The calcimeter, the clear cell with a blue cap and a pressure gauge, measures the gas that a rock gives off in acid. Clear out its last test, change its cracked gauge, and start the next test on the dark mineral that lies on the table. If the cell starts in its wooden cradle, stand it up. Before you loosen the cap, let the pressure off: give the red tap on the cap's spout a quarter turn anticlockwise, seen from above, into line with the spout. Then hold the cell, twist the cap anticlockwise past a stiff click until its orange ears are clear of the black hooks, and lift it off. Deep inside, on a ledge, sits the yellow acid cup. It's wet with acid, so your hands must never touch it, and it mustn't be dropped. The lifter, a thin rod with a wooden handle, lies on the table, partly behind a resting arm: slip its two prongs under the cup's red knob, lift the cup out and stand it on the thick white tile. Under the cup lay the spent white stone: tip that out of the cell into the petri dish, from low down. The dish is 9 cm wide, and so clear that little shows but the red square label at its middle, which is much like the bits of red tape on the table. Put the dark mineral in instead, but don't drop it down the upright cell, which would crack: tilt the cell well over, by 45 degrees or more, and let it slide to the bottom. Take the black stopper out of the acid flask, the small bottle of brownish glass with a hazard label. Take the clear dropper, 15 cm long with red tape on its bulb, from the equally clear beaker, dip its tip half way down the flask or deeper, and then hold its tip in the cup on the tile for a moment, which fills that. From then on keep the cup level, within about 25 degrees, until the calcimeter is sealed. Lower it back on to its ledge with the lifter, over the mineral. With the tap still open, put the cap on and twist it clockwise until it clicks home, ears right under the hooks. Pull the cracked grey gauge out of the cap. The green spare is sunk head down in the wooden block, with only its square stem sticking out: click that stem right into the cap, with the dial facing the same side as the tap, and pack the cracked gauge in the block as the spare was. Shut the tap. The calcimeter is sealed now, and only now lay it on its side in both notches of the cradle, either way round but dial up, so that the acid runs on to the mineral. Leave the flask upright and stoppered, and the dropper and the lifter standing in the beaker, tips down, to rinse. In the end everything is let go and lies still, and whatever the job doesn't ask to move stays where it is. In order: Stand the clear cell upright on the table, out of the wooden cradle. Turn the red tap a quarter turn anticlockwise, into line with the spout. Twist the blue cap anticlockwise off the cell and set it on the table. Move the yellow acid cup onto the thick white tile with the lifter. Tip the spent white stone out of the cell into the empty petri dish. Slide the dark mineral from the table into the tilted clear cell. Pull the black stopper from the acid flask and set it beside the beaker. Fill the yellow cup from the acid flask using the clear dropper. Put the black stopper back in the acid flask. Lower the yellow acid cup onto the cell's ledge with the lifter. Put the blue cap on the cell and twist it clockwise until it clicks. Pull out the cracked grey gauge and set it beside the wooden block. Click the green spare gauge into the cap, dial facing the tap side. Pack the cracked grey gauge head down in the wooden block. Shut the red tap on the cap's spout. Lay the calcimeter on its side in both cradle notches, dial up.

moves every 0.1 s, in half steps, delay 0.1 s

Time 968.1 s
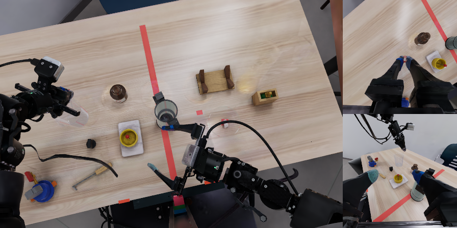C578 R490652265407513535536500593083e580620224 L436664300523587544591497459005e431607225

L500506500e496490508
hold
L496500501
hold
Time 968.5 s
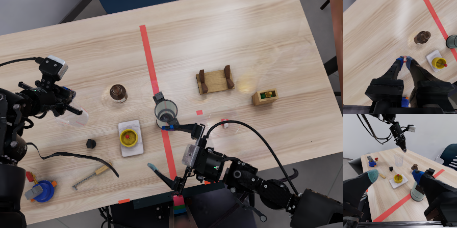C578 R490652265407513535536500593083e580620224 L437665300523588541591496458005e432606227

hold
hold
hold
L498500501500498500526
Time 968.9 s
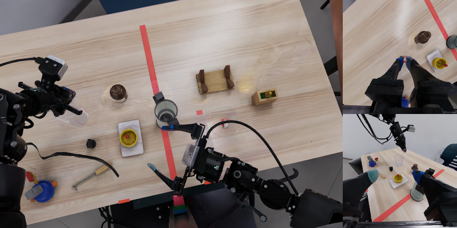C578 R490652265407513535536500593083e580620224 L436665300523588541591496458005e432606227

L500500500500498500526
L499500498500500500517
hold
hold
